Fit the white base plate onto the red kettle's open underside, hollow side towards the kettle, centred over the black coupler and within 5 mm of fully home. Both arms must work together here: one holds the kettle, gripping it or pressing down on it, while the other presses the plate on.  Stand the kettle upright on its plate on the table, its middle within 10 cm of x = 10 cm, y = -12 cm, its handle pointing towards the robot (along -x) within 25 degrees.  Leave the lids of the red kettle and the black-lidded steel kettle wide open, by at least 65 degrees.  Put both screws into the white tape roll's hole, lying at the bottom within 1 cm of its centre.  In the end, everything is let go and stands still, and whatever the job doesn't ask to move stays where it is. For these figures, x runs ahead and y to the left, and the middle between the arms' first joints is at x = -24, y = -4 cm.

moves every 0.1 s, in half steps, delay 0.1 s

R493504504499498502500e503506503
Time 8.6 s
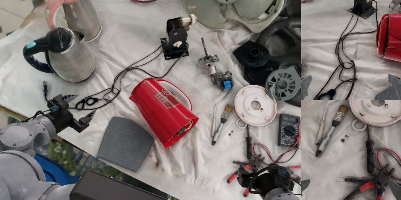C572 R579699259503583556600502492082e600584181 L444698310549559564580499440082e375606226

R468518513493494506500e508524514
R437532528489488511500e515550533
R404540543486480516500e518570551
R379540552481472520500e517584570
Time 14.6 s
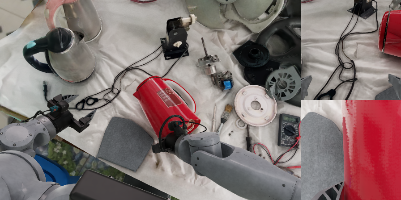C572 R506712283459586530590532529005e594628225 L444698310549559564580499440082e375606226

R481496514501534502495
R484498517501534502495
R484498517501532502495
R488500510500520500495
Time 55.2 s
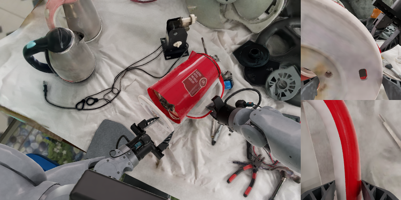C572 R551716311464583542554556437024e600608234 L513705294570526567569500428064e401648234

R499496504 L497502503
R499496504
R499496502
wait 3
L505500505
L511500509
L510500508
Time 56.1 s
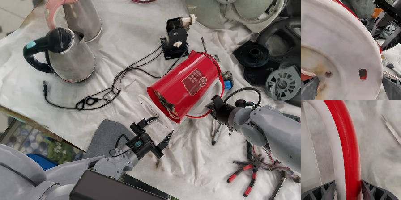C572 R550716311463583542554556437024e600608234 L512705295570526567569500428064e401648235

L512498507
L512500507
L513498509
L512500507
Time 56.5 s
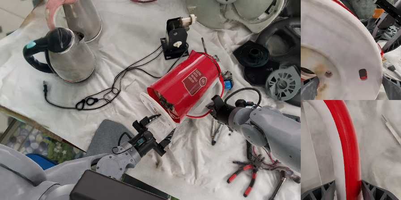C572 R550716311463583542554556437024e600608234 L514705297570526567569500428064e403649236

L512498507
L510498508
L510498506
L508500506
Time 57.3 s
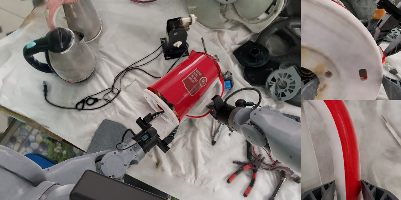C572 R551716311464583542554556437024e600608234 L517705299569526567569500428064e405651237

L507498504
L509500504
L510500506
L510500508
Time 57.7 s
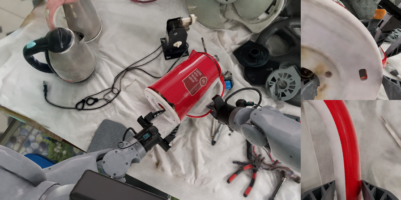C572 R551716311464583542554556437024e600608233 L518705301569526567569500428064e406651237

L509498504
L508496500
L508498498
L507498496
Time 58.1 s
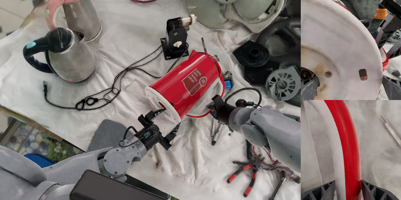C572 R551716311463583542554556437024e600608233 L518705302569526567570500428064e406652238

L507496496
L505496496
L506496498
L508496498
L507496496
L505496496
L505496496
L505496496
L505496496
L507496496
L503498497
L499498496
L495500495
L496500495
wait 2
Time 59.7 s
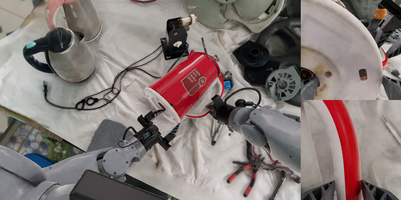C572 R550716311463583542554556437024e600608234 L518705301569526567569500428064e406651237

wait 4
L500500500500500500514
L500500500500500500512
L500500500500500500510
hold
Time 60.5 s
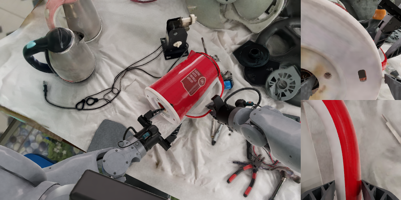C572 R550716311463583542554556437024e600608234 L518705301570526567569500428074e405651237

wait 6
L485498492e484490502
L453490472499500504500e453468509
L421480445496502507500e419440516
L406472429492502508500e406420522
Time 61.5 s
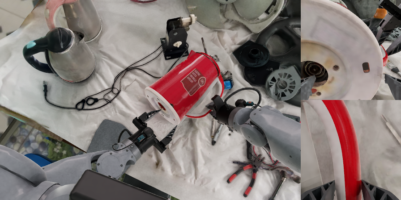C572 R550716311463583542554556437024e600608234 L512703298569528567570501428074e400647239

L412472431490502509500e420418524
L442478449491502507500e448440521
L475490476e478472510
L496496493
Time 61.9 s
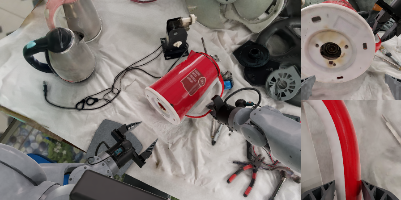C572 R550716311463583542554556437024e600608233 L497699286568535565569501428074e387634242

hold
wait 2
R506490498510502491490 L500500500499500498508
R510478497518504483490 L500500500500500500508
R504476493517502485490 L500502500498500501505
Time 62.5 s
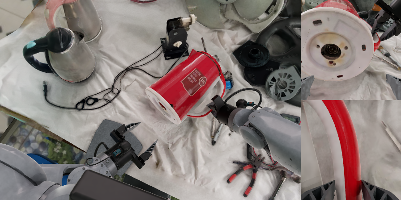C572 R552715311468582547556556439024e601608232 L497698286568535565569500428079e386634243

R504476493516502483490
R509474493521502480490
R504478493517500485490
R504480491516502483490
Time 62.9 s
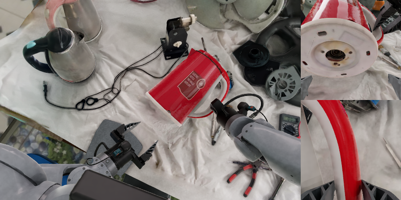C572 R553710311480579558563556446024e602606228 L497698286568535565569500428082e386634243

R512474497523504477490
R502482493517502485490
R501486489517502485490
R508480492523502477490
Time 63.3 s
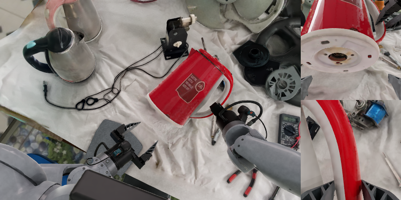C572 R556705310492572569569554452024e603606226 L497698286568535564569500428082e386634243

R508480490526502474490
R505484488526502474490
R503488489526502474490
R501490489526502474490
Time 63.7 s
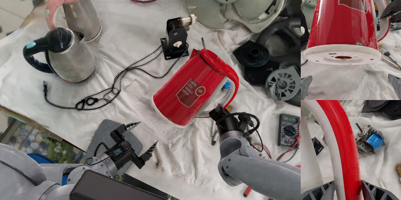C572 R560700309507557582578548460024e602609227 L497698286568535565569500428082e386634243

R502494491526502474490e483542513
R502498491526502474490e485562481
R507504488526504474490
R510508485527506476490
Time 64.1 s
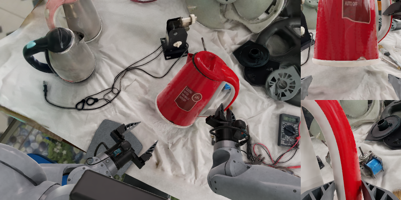C572 R561697309518536591587538468024e598617228 L497698286568535565569500428082e386634243

R508512483525504477490
R508514483525506477490
R508516483523506477490
R505516486521504480490
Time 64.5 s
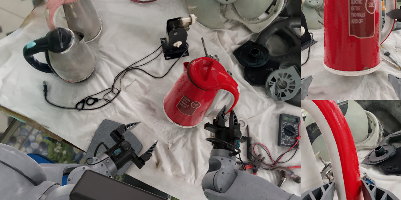C572 R564698307525513596592526472024e593631220 L497698286568535565569500428082e386634243

R503514487515502488490e465550456
R503514489512504490490e465544458
R503512489513504488490
R502512491512502490490
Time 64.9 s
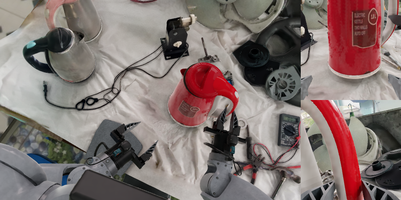C572 R566699306527498596595518473024e586640212 L497698286568535565569500428082e386634243

R500510492507502496490
R498510492
R495508495
R493506498
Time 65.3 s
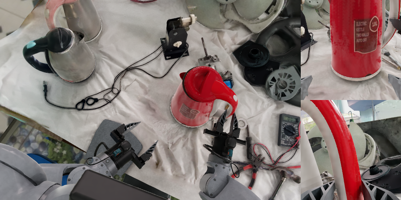C572 R566701305528493596595515473024e581645208 L497698286568535565569500428082e386634243

R496504499
R496504499
R496504499
R496502499
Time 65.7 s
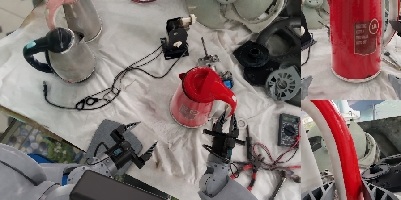C572 R566702305528493596595515473024e580646206 L497698286568535565569500428082e386634243

R497502497
R498504499e485510481
R497506497e483512482
R496508495
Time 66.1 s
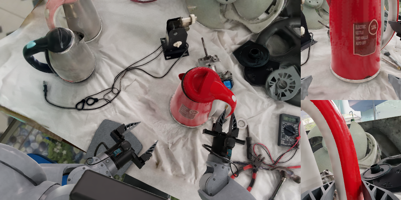C572 R566703306528493596595515473024e578647205 L497698286568535565569500428082e386634243

R495508495
R495508497
R493510498
R493508496e486510485
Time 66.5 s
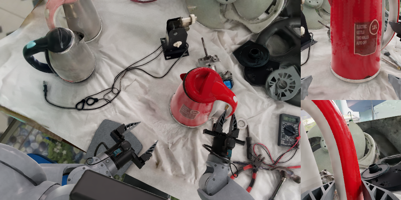C572 R567703306529492595595516473024e577648204 L497698286568535565569500428082e386634243

R491506496e486508485
R494506493
R495504495
R495504495
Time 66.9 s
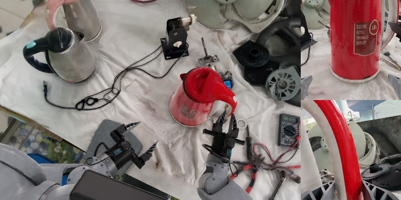C572 R566704306529492595595516473024e576649202 L497698286568535565569500428082e386634243

R495504495
R495504495
R493504496
R495504495
R495504497
R495504497
R495504497
R495502497
R495502497
R495502497
R496502499
R496502499
R496502499
R496502499
R496502499
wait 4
R499500498500500500523
R500500500500500500523
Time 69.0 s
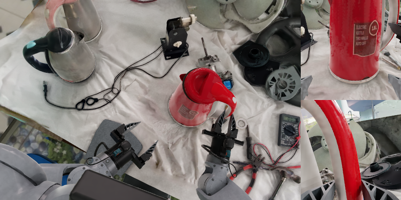C572 R566704305528492596595516473025e575649202 L497698286568535565569500428082e386634243

R502500499500500500518
R506500500
R506500500
R507498502
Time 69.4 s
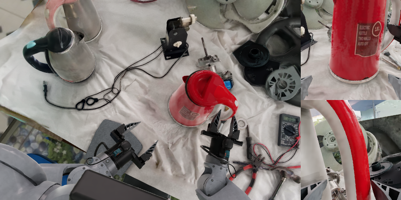C572 R565704305528493596595516474045e575649202 L497698286568535565569500428082e386634243

R507498502
R507498502
R507498502
R507498502
R507498502
R506498500
R506500500
R504500501
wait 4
R499494490
R496488478
R494490471498498499500
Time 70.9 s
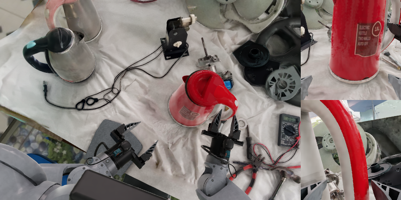C572 R565703304528492596595516473045e576649201 L497698286568535565569500428082e386634243

R494490471
R494488472496498499500e502490462
R493490473e501490460
R497494474
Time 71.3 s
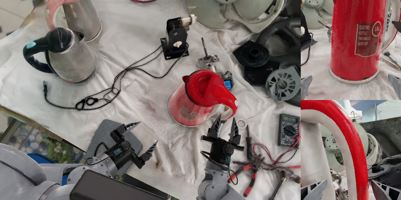C572 R563700300526493596596515475045e578646196 L497698286568535565569500428082e386634243

R496488487488494493500
R498478494478486487500
R501478496483486490500
R503476497483486490500
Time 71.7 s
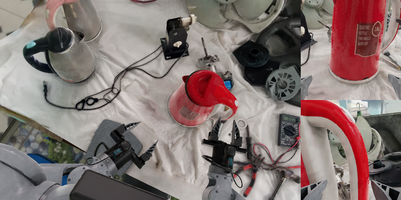C572 R562698297521502598597508479045e583641192 L497698286568535565569500428082e386634243

R499474498478484489500e541448484
R502472499483486490500e536452486
R503474497483488490500
R499474498480486489500
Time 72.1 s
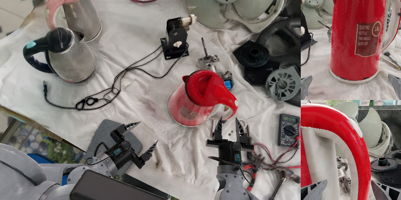C572 R562693297512514598599499488045e591631189 L497698286568535565569500428082e386634243

R502472501485488490500
R502472501483486490500
R500470500480484489500
R505468503485486490500
